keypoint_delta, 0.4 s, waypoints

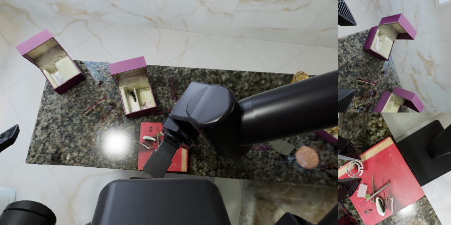R 27 659 110, -1 100 0, -84 -1 54, 32. L -434 558 161, 38 58 72, 88 2 -48, 103. Camera 742, 0 96 29, 100 0 0

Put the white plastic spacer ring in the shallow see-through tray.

R627512518470500515527500483
